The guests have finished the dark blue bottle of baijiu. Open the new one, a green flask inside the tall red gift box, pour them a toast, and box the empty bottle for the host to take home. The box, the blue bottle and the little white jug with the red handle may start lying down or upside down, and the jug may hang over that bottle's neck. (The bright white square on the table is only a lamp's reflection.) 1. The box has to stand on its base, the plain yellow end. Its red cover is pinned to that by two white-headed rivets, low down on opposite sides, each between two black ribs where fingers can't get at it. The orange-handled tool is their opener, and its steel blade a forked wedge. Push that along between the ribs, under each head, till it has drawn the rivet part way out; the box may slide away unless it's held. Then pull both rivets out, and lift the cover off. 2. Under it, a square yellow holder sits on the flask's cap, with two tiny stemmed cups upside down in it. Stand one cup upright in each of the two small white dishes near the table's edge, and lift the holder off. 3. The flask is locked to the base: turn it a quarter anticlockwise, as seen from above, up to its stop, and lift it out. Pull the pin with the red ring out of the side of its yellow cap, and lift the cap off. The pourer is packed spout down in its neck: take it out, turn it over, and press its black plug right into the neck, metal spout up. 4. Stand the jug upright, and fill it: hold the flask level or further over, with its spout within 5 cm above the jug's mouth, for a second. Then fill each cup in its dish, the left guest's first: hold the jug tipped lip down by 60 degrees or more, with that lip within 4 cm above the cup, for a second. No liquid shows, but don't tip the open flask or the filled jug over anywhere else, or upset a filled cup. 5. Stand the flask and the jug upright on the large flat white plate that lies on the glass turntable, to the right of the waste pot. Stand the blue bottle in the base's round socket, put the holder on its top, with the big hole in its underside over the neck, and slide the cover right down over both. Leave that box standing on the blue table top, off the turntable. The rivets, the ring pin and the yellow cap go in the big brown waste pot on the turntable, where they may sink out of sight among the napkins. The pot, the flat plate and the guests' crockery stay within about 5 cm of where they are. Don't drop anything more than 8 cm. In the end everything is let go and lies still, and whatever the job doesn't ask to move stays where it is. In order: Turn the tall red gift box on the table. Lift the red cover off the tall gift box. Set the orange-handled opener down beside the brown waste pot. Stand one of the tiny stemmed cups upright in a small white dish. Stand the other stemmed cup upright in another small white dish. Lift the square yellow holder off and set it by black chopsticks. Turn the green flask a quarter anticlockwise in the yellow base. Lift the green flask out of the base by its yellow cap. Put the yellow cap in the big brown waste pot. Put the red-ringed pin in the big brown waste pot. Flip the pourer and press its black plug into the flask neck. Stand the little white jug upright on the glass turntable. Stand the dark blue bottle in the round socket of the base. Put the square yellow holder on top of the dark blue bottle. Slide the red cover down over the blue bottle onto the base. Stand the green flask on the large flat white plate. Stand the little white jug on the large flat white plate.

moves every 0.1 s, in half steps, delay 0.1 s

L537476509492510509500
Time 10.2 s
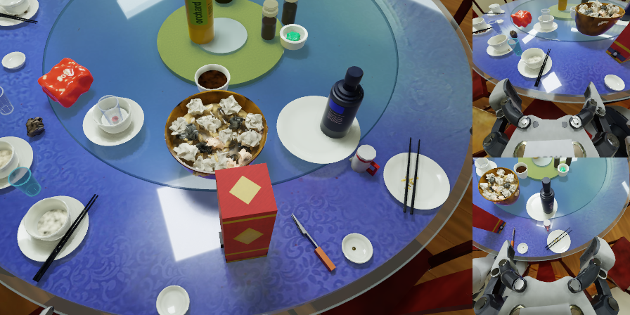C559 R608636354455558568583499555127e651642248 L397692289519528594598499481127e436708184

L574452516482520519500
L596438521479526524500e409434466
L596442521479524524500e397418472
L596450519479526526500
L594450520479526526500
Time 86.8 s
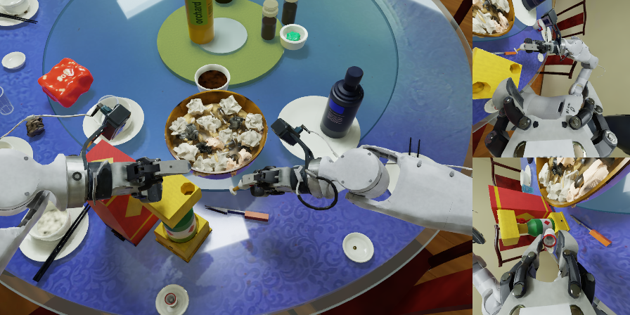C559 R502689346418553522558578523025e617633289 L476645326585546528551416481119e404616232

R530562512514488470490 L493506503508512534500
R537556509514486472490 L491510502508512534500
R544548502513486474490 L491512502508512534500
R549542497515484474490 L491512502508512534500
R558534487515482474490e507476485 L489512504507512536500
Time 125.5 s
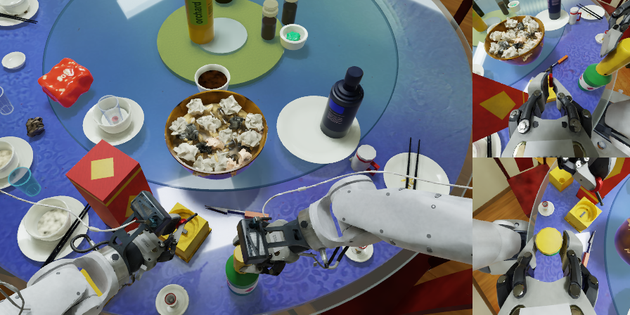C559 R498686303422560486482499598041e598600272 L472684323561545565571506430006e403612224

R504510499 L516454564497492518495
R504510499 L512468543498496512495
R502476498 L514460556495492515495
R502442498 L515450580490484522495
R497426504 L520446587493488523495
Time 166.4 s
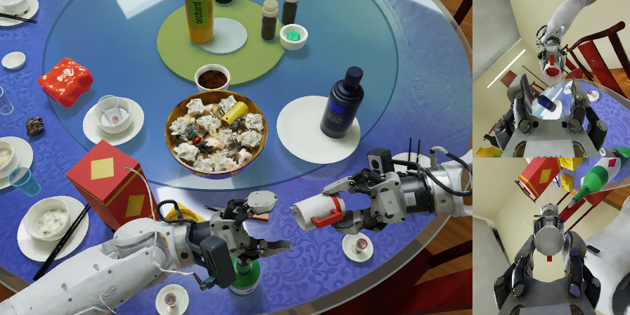C559 R534649314408538502528571435052e642622252 L521647307596473511527571435078e404641248

L523502507
L519502508
L517500509
L515500507
L511500506
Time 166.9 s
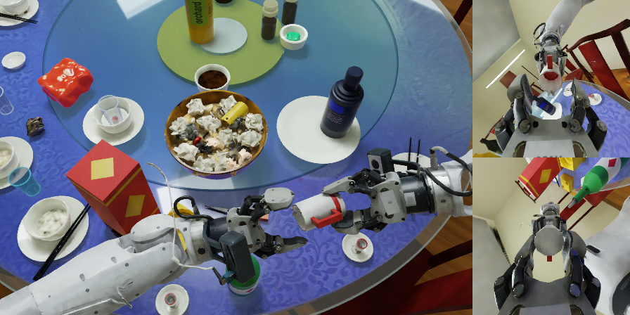C559 R534648314408538502528571435052e642622252 L527647309596473511527571435078e408642253

L509500506
L509500506e505512507
L511500506e507512507
L511500504
L507500503498500500460
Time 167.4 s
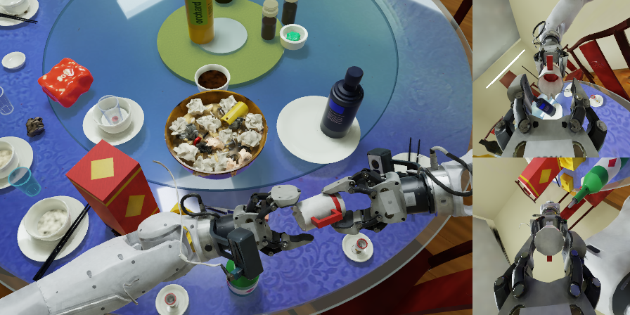C559 R534648314408538502528571435052e642622252 L530647310596473511527571435078e409643255

L502500502498500500460
L500500502500500500460
L500500500500500500460
L500502500500500500460
L500502500500500500460
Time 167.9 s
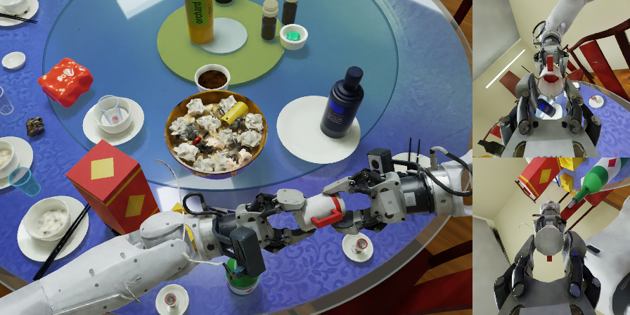C559 R534649314408538502528571435052e642622252 L530647310596473511527570434053e409643256

hold
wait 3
R500500500500500500521
R500500500500500500521
R500500500500500500518
hold
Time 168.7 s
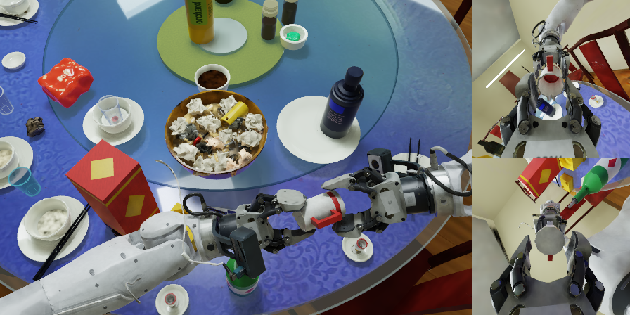C559 R534649314408538502528571435071e642622252 L530647310596473511527570434053e409643256

hold
hold
hold
R528502514502500500540 L482506507495498505490
R554504527504500499540 L465514514490496508490
R560504536502502498531 L458514516490494508490
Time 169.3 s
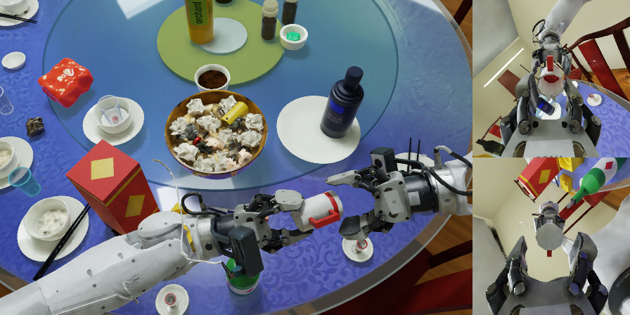C559 R539649316408539502529572436104e642623252 L527649311596477512526569432053e408642254

R545512543514502492512e494490501 L467524532485490515490
R534524553523500486500e484474509 L474532550477488522490
R523522539517500487500 L482520541485492515490
R520524543519500487500 L484526542487492516490e500500500
R522530553526498483500 L486542550479488523490e503500505
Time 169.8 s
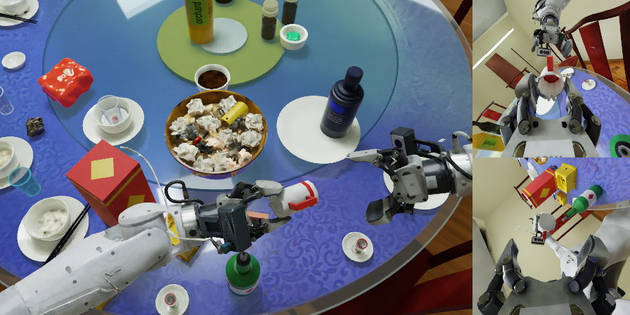C559 R547654327412546508536578449115e642622253 L521656321597494522521562424053e407640252

R515520538516500489500 L491524535485492513490
R517520538517500487500 L499526528485494515490
R523530551526500483500 L501546537479490524490
R515520538516500489500 L499530524487494516490
R518522536516500489500 L506534522487494516490
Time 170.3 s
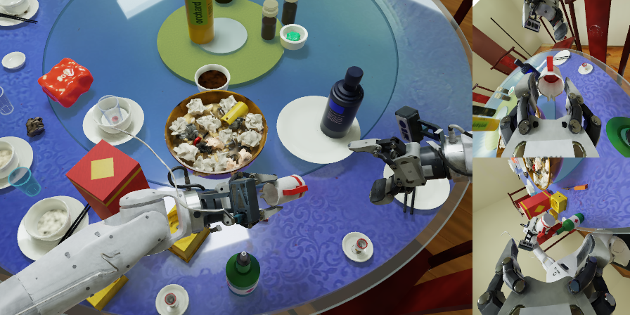C559 R552659337418554517546581463115e639620256 L520665329595513529518552417053e409638254

R523528551528498483500 L510554531479490523490
R517522538519500487500 L509538518487494516490e515504517
R515522538517500487500 L509536518486494518490e517506519
R523528551526498483500 L513552527479490524490
R526534558530500479500 L521556527477490526490
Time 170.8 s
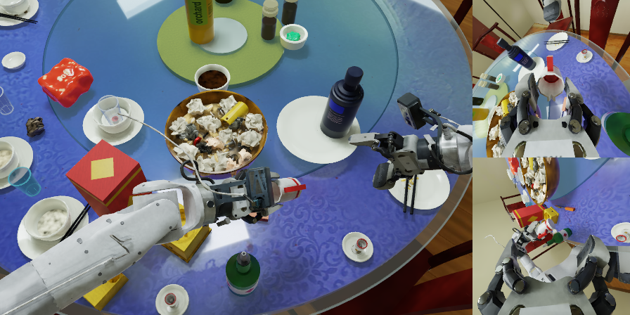C559 R557665349425560528558580483115e637619259 L522679336587537532516540410053e415637260

R524534557530500479500 L520554524476490528490
R522534553530500479500 L520554522476490528490
R522536553530500479500 L523550521476490528490
R519534549530500481500 L523550519476490528490
R520534547530500481500 L523548519478490528490e564502537
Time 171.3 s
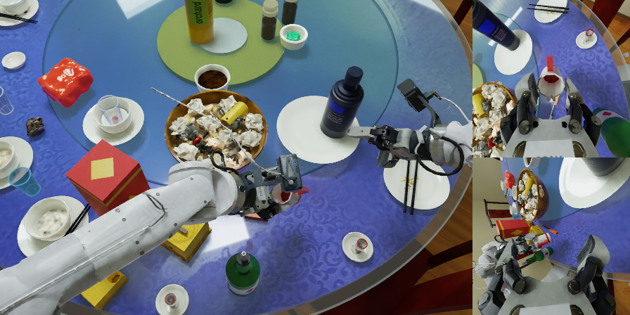C559 R562672362436562545570571503115e634618263 L527692341573562529517524404053e427634269

R516534544530500481500 L523548517478488530490e570508536
R514534543530500481500 L527546517476488528490
R513534539528500481500 L529546518477490526490
R513534539528500481500 L523548519476488528490
R509534536530500481500 L521550520478488528490
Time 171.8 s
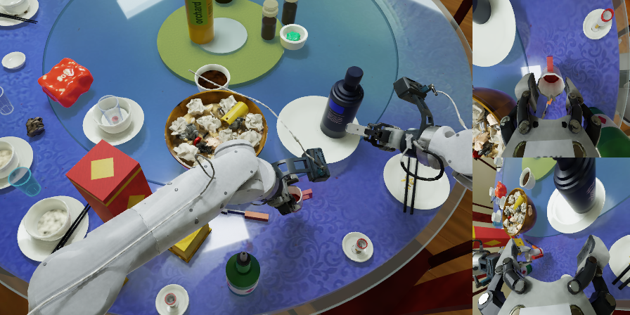C559 R567679376447555565582552524115e632619267 L533706345548586517524506403053e449636278

R510534534530502481500 L523550521478488528490
R508534532530502481500 L513530515487492516490
R506534534530500481500 L506508509
R506536534530500481500 L495500505
R508534534530500481500
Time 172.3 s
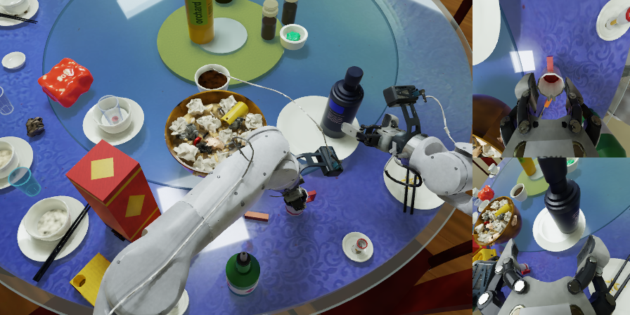C559 R569685386456540580589528535115e629621273 L537712347536593511529500404053e465640281

R508524520514502489500
R507522518512502490500
R508516524521500488500
R506522522518500489500
R506516511509502494500
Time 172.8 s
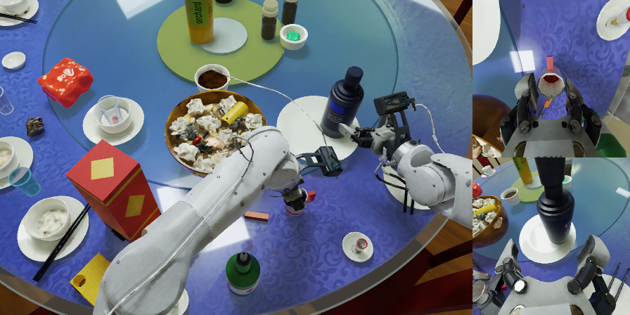C559 R571689392460530587592512538115e625623279 L536712347536593511529500404053e465640281

R504512511509502494500
R502508513511500494500 Le498510502
R502512511509500494500 Le498510502
R504510511509500494500
R502508511509500496500
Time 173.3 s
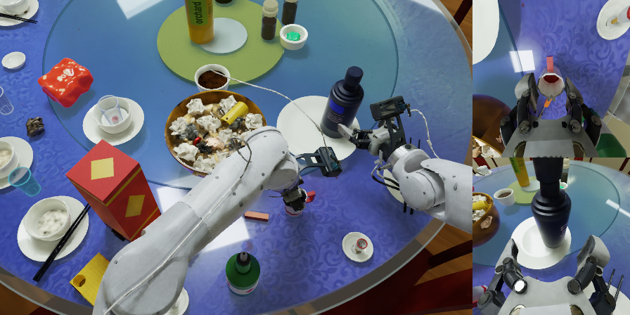C559 R572691394462524589592504538115e623626282 L536713347537593510529499404053e464641281

R502510511509500496500
R500508510507500495500
R501506506
hold
hold
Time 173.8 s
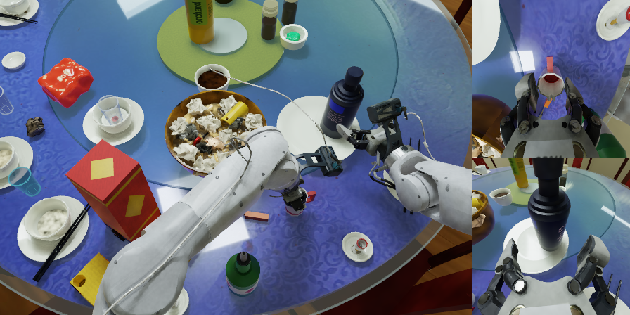C559 R572693396462521590592500538115e622628284 L536712347536593510529500404053e464641281

hold
L500510502
L500518502502498502490
L502518500
L505514497502498500490
L502514498
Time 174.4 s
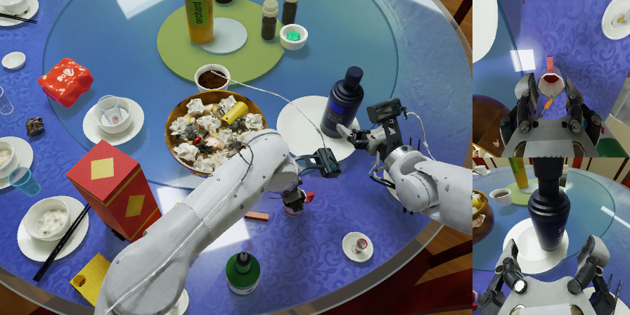C559 R572692396462521590592500538115e622628284 L536715348535593512530501405053e465642281

L500514498
L498514500
L500514500
L500508500
L500504500500500502524
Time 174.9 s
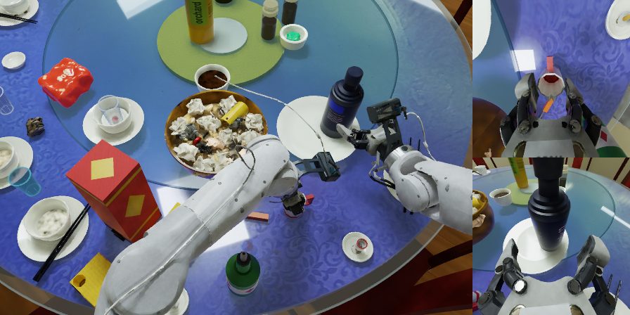C559 R572692396462521590592500538115e622628284 L536718347535593512531501405053e464643281

L502500500500500500524
L502500500500500500520
hold
hold
hold
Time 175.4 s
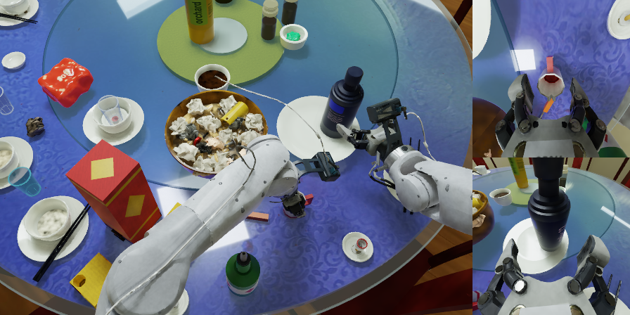C559 R572692396462521590592500538115e621628285 L536718348535593512531501405075e464642281

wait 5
R492506519 L494472497
R485514536 L491442494
R480520543 L486422499
R489514526 L492452500
R489512524 L473468493502500498540
R488512532 L451472480502500498540
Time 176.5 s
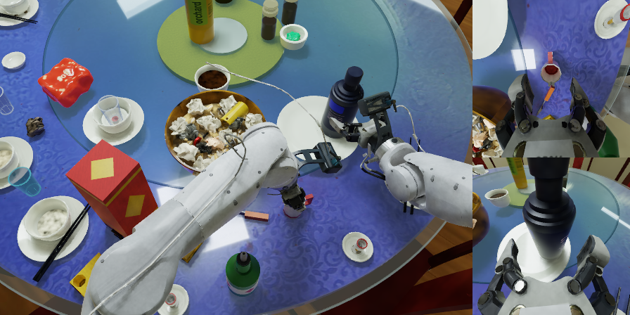C559 R569695404462520590592500538115e616632290 L534707346535593512530501405081e460637280

R483516535 L439464480503500496532e419484486
R488512530 L439470476502500498513e420494483
R489510526 L440476472
R489508524 L438478472501500496500
R493506517 L457484481
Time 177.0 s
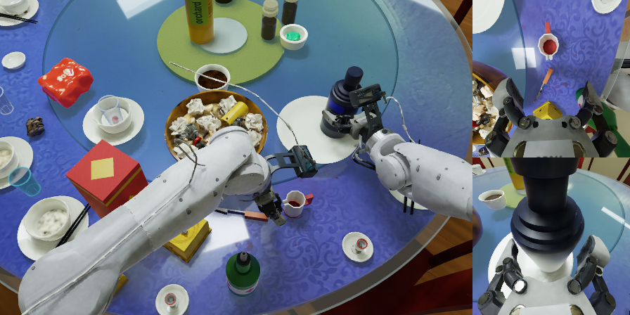C559 R565697412462520590592500538115e611636294 L517700340537592513531502405119e440633275

R499504506500500500460 L456484483
R500502500500500500460 L448480476502500498500
R500502500498500500460 L431476477
R500502500498500500460 L454484483e452508474
R500502500500500500460 L457484481503500496500e452512472
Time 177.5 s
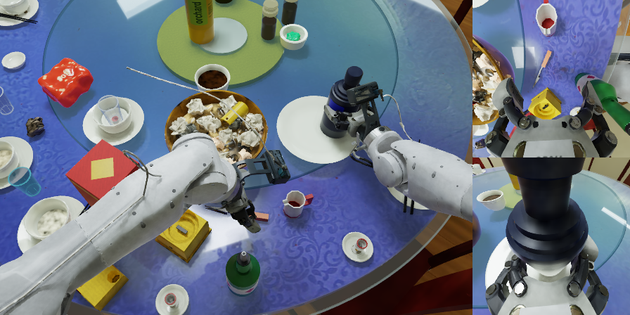C559 R565698413463521590592500538087e609637295 L504696335537592515531503405119e427631268

R500502498500500500460 L450482474
L434478475
L456484483
L457484480505496497500
L447484469505496497500
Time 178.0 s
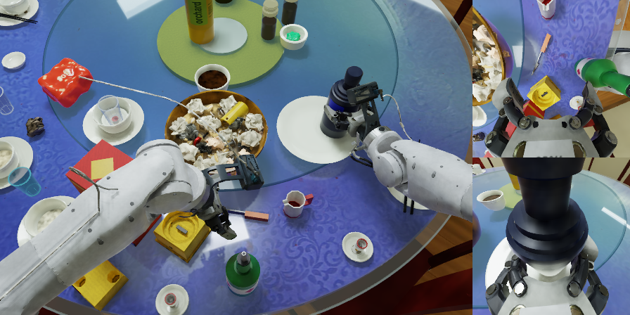C559 R565698413462520590592500538087e609637295 L492693329539591516532503405119e416632260

L435480469507494497500e442514442
L459486480e464516463
Re491494502 L462488474507496497500
Re489494502 L452488464509494498500
L439486460511490498500
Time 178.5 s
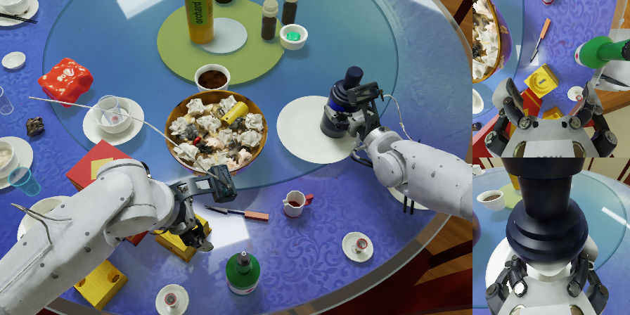C559 R565698413463520590592500538087e609637295 L479689322540589523537507407119e405634247

L465488473508494500500
L467490469511492498500
L457490459515490497500
L444488451517486497500
L466492467512492500500
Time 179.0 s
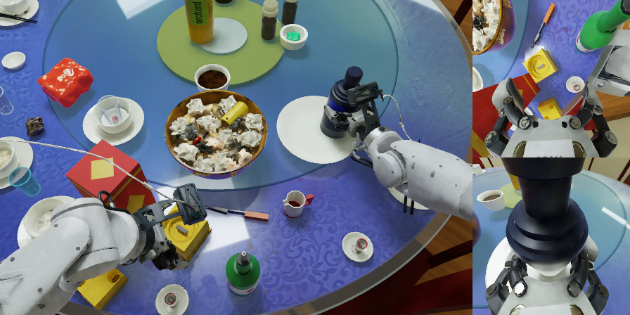C559 R565698413462520590592500538087e608636295 L468687314539586534544515411119e397636231

L465496469510492500500
L452500462511486498500
L443502456511482498500
L442510462504484499500
L439518468500484500500
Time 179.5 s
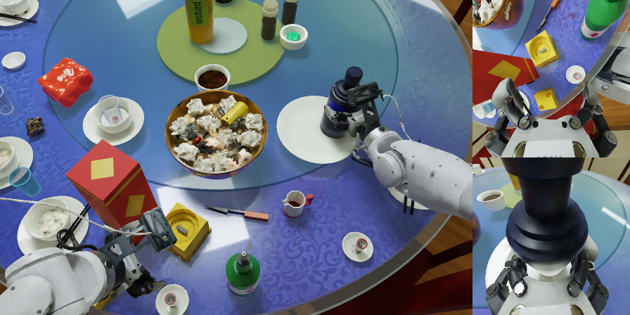C559 R565698413462520590592500538087e608636295 L455687304534582546555523419119e393640209

L442520475498484500500
L443526481492484498500
L439534488488484500500
L434538493484484501500
L436540496482484501500
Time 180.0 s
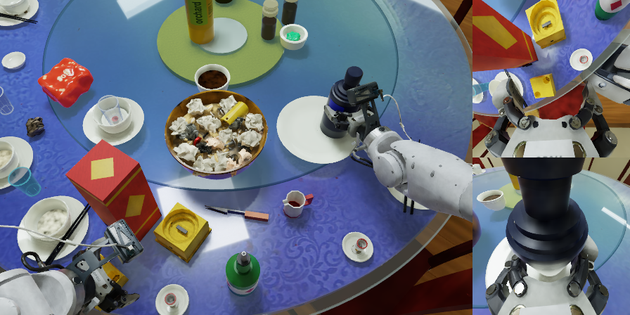C559 R565698413462520590592500538087e608636295 L440694300528586544565517426119e393642200

L437540500482482499500
L443540499482484499500
Re489494502 L459528500488490500500
Re489494502 L467524500490492500500
L469522500488492500500
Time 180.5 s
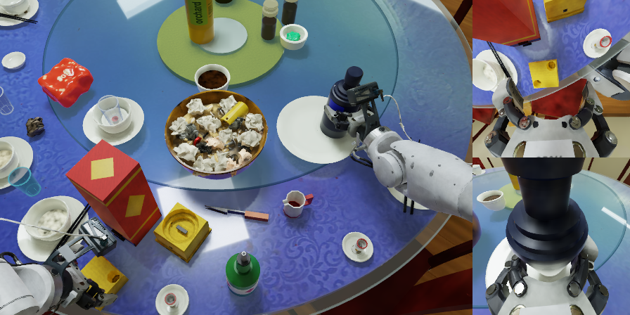C559 R565698413463520590592500538087e607636295 L427703299524591535573507432119e393643201

L469522500490492500500
L475516501492494500500
L480514498494496501500
L485512501496496499500
L488510500496496499500
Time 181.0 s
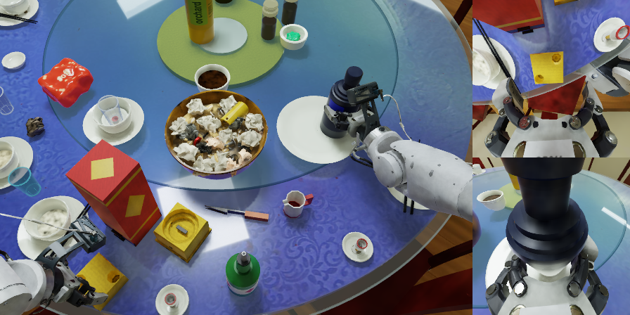C559 R565698413462520590592500538087e607636296 L421707299522593530577503436119e392642204

L488508500
L488508500496498501500
L488508500
L492506500496496499500
L494504501
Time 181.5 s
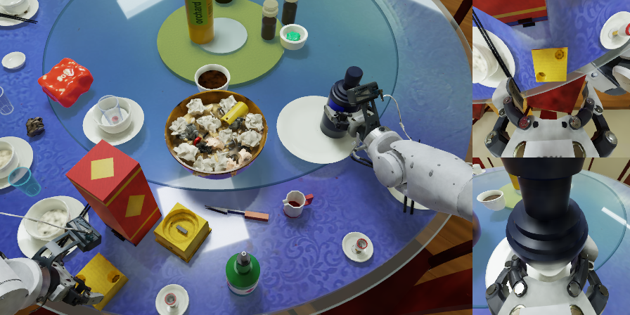C559 R565698413462520590592500538087e607635296 L419708299521594527578501437119e392642205

hold
hold
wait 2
R500474500 L502530500
R500448500 L504560503
R499444504 L504554499
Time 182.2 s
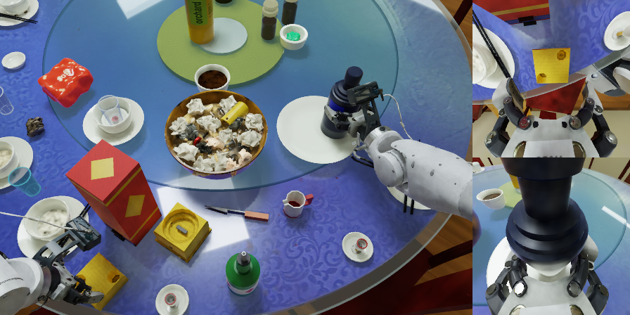C559 R565697411463524589592500539087e607633294 L419714300521594528578501438119e392643206

R486430497506498503490 L504546501
R475422483506494503490 L505548507
R460432466505488505490 L505544505
R453446456505486505490 L505532505
R450460452505484505490 L505524507
